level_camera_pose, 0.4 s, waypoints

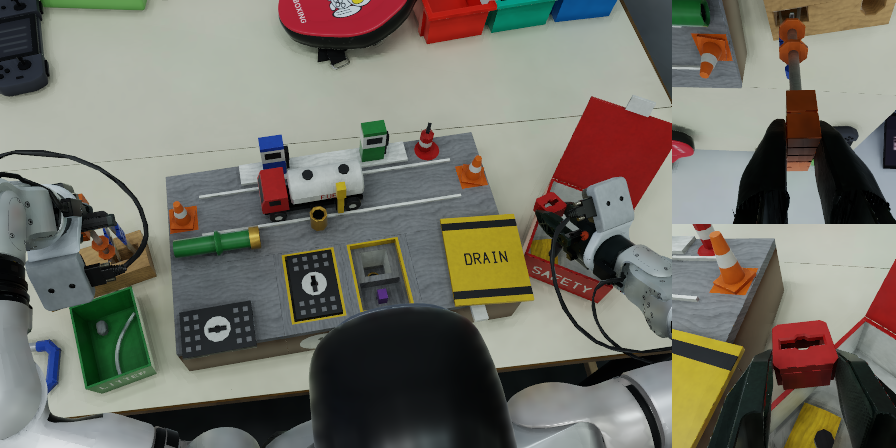R 292 749 418, -41 44 80, 91 12 40, 32. L -287 629 340, -8 89 45, -98 2 -21, 13. Camera 849, 0 88 47, 100 0 0
R573687354459544580591512540032 L428657335492589545402502479013

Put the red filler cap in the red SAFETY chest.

R581691357488552584599515506022 L418660336491588546402500480000
